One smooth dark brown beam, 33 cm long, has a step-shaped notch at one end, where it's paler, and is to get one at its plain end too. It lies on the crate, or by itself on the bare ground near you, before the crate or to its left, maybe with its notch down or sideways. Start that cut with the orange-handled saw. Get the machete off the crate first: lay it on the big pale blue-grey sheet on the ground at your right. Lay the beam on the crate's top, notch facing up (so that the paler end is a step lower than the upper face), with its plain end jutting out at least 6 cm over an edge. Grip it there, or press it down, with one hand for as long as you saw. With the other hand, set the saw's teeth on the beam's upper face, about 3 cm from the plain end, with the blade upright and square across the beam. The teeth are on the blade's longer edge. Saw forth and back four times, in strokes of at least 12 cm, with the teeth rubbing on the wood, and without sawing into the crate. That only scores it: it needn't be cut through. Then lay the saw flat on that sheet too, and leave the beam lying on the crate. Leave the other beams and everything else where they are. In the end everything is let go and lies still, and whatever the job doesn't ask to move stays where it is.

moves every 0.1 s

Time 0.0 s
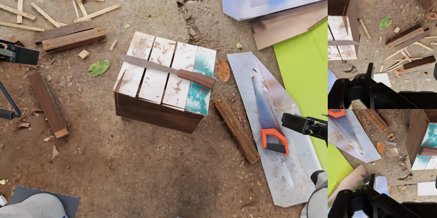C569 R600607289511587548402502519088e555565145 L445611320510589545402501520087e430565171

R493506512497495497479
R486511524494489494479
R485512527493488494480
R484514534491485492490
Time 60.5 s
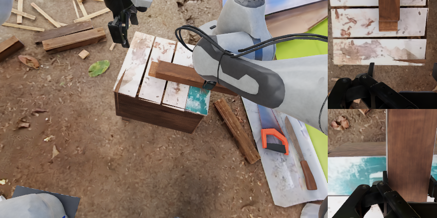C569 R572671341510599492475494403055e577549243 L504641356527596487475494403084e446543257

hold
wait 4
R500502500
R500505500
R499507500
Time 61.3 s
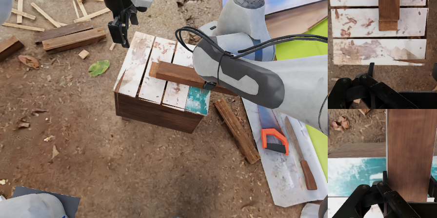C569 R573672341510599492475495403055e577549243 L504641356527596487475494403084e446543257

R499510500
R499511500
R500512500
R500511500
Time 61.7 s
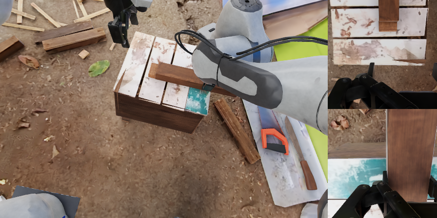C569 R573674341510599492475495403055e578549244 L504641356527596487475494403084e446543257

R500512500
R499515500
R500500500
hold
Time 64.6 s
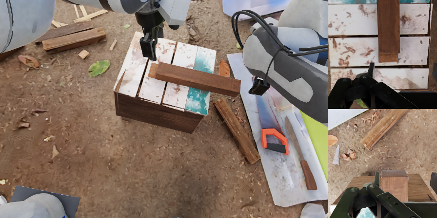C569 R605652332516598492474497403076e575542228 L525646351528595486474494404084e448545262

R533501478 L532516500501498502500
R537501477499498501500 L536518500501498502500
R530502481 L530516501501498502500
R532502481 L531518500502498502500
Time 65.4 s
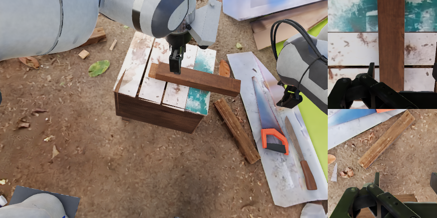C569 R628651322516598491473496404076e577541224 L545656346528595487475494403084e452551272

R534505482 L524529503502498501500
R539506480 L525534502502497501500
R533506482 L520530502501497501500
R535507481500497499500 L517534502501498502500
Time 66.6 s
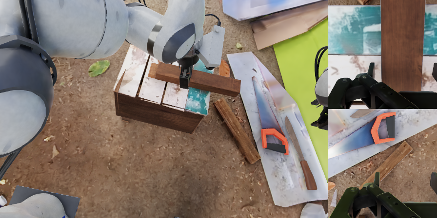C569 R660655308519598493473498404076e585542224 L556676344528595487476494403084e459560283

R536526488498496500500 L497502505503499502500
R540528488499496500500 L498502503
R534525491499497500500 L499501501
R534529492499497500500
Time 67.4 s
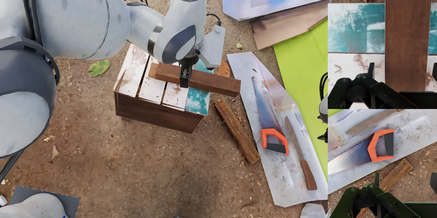C569 R677669300521597493473499404076e595547229 L556676345527596489477495403084e459560283

R526541497499497500500 L498500499
R526547496499497500500 L498499499
R522541497 L498499499
R519544498 L498499499
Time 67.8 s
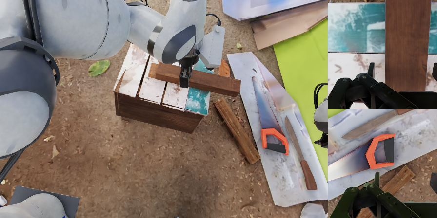C569 R682680298522597493474499403076e601551233 L556677345527596489477495403084e459560283

R516547499 L498499499
R514551500499498499500
R512544500
R510547501
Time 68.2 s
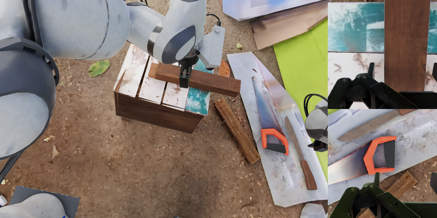C569 R685691297522597493475499403076e606556237 L556676345527596489477495403084e459560283

R507549502
R506553503499499499500
R505546503
R504548503
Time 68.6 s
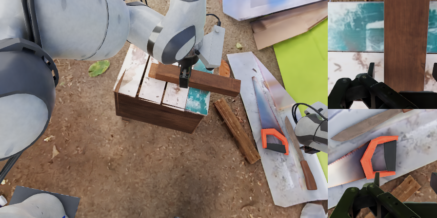C569 R686703297523597493476498403076e611562242 L556676345527596489477496403084e459560282

R505550503500500499500
R505552503
R504547503
R504544503
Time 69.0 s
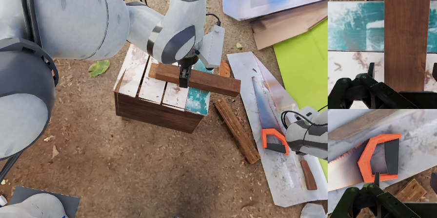C569 R686714297524597493476499403076e615568247 L556676345527596489477496403084e459560282

R504539503500500499500
R504535503
R503532502
R503528502
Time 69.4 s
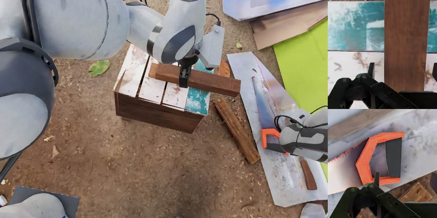C569 R686723297524597493476499403076e617574251 L556676345527596489477496403084e459560282

R503524502
R502522501
R502521501
R501520501
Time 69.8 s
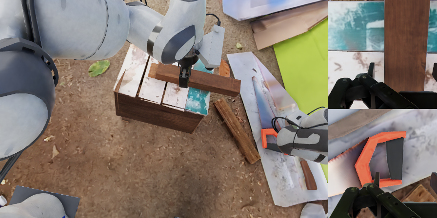C569 R687726298525597493476499403076e618576253 L556676345527596489477496403084e459560282

R501521501
R501518500
R501516500
R501513500
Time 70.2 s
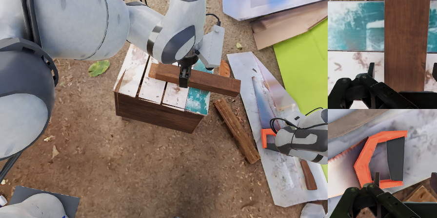C569 R687728298525597493476499403076e619578253 L556676345527596489477496403084e459560282

R501511500
R500510500
R500510500
R500510500
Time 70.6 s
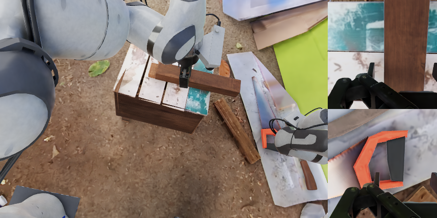C569 R687730298525597493476499403076e619579254 L556676345527596489477496403084e459560282

R500508500
R501504500
hold
hold
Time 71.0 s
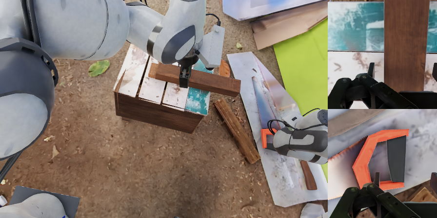C569 R687732298525597493476499403076e620581254 L556676345527596489477495403084e459560282

R501498499
hold
R499499499
R498499500
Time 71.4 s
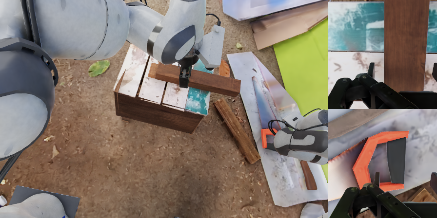C569 R687732298525597493476499403076e620581254 L556676345527596489477495403084e459560282

R498499500
R497499500
R497499500
R498499500
R498499500
R498499499
R499499499
R499499499
R499499499
R499499499
R499499499
R503507499499500499481 L501501500500500500460
R507516498498501498481 L501500500500500500460
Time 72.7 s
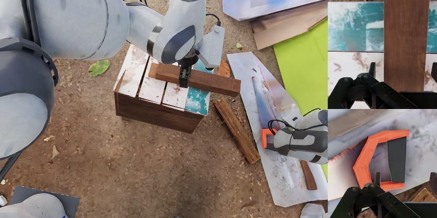C569 R687732298525597493476499403069e620581254 L556676345527596489477495403077e459560282

R511524498498501497484 L501500500500500500460
R515531498498502497493 L501500500500500500460
R517532501498501496500 L501500500500500500460
R517531504499501496500 L500500499499500500460
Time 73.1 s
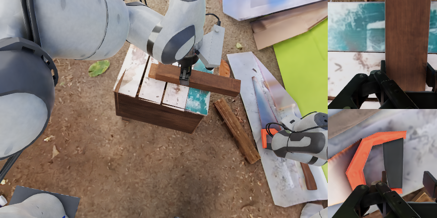C569 R688737296525596491474498403057e622585256 L556676345527596490477496403054e459560282

R515526506499500496500 L500500499499500500460
R513522506499500497500 L500500499499500500460
R511518506
R511516506
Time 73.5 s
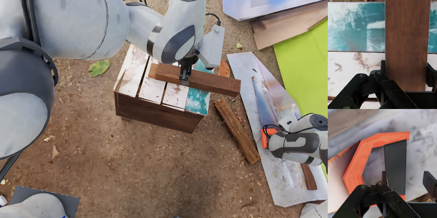C569 R690742296525596490474497403057e623590258 L556676345527596489477496403054e459560282

R510515505
R510516504
R509516504
R509516504
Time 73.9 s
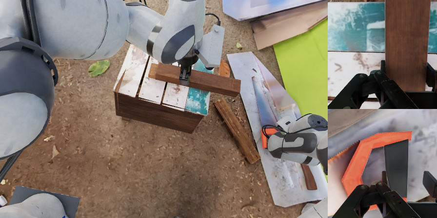C569 R690745296525596490474497403057e623592258 L556676345527596489477496403054e459560282

R509516504
R509516504
R509516504
R509516504
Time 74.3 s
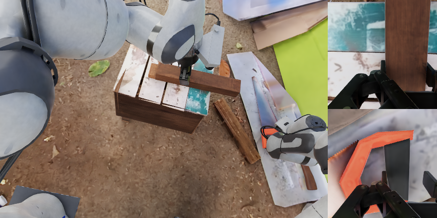C569 R690747296525596490474497403057e624594259 L556676345527596489477495403054e459560283

R509514504
R509513504
R509512504
R509511504
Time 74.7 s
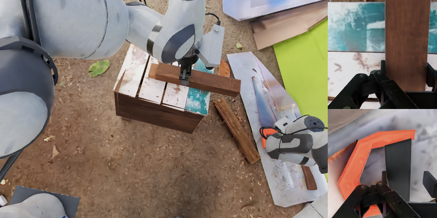C569 R690749296525596490474497403057e624596259 L556676345527596489477495403054e459560283

R509511504
R508511504
R508511504
R508512504
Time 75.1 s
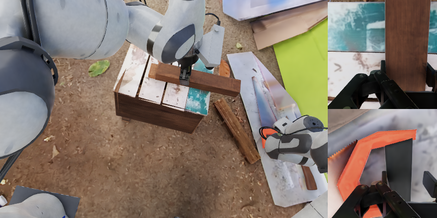C569 R691750296525596490474497403057e624597259 L556676345527596489477495403054e459560283

R508512503
R508512503
R508511503
R508511504
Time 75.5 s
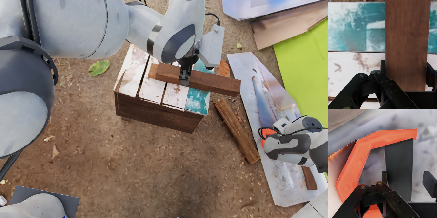C569 R691751296525596490474497403057e625598259 L556676345527596489477495403054e459560283

R508511504
R508511504
R508511504
R508511503
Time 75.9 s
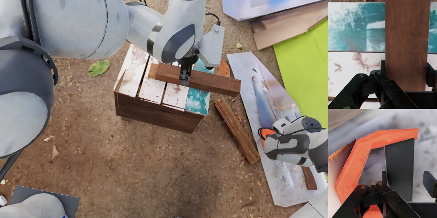C569 R691752296525596490474497403057e625599260 L556676345527596489477495403054e459560283

R508511503
R508512503
R508511504
R508509504
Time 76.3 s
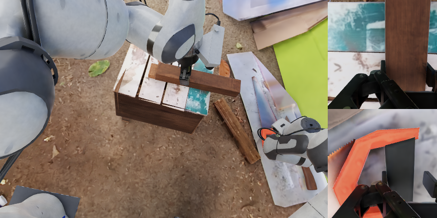C569 R691753296525596490474497404057e625600260 L556676345527596489477495403054e459560283

R508508504
R508507504
R507507503
R506507503
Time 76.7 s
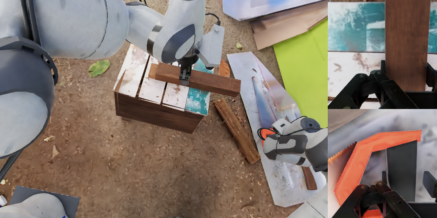C569 R692754296526596490474497403057e625601260 L556676345527596489477495403054e459560283

R504506502
R502504502
R500500500
hold
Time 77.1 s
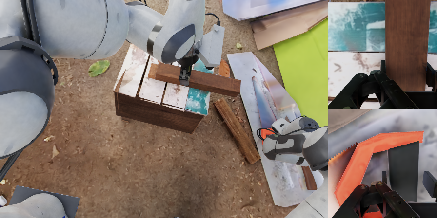C569 R692755296527596490474497403057e624602261 L556676345527596489477495403054e459560283

hold
hold
hold
hold
R499500499500500501460
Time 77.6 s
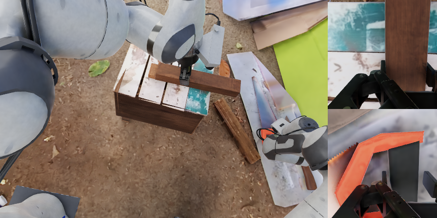C569 R692755296528596490474497403056e624602261 L556676345527596489477495403054e459560283

R499500499500500501460
R499500498500500501460
R498502495499500501460
R498502494499500501460
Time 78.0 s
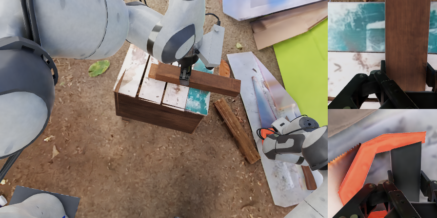C569 R693754298528596491474499403041e624602261 L556676345527596489477495403054e459560283

R498502494499500501460
R498502494499500501460
R498502494
R498502494
R498502494
R498502494
R498502494
R498502494
R498502494
R498502494
R498502494
R498502494
R498502494
R498502494
R498487494
R498472494
R498457494
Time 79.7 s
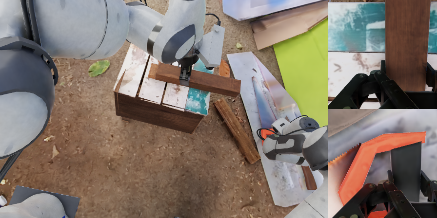C569 R693754296528596490474498403041e624601261 L556676345527596489477495403054e459560283

R498456496
R494445500501502505490
R490439502503502508490
R487433502505502511490
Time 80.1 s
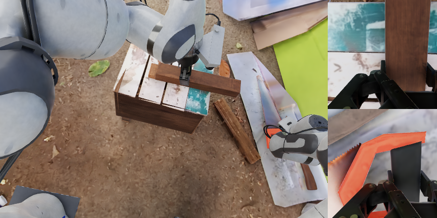C569 R693745295524596490472497404041e626593256 L556676345527596489477495403054e459560283

R489441501505501509490
R484442498505502510490
R477443497505503511490
R470441497506503513490
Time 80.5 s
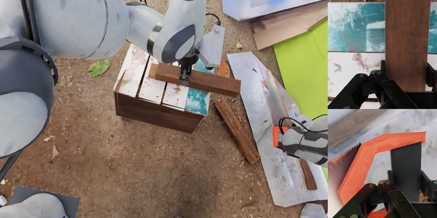C569 R691733294515599493468498405041e628582246 L556676345527596489477495403054e459560283

R474449498505501510490
R472447496505501510490
R469447494505502511490
R464445493505502513490
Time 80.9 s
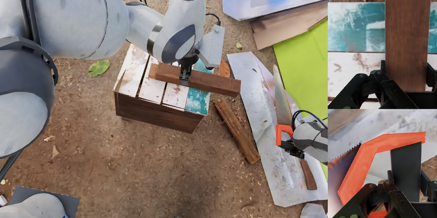C569 R685722293504600497464498407041e627574237 L556676345527596489477495403054e459560283

R471452495504501510490
R469451493504501510490
R466451492505502511490
R461449492506502512490
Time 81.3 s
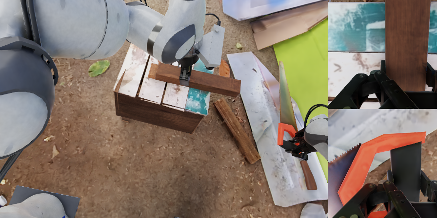C569 R677713291492600501460497408041e625567230 L556676345527596489477495403054e459560283

R468456493505501509490
R467455491504501509490
R464455490504501510490
R459452490505502511490
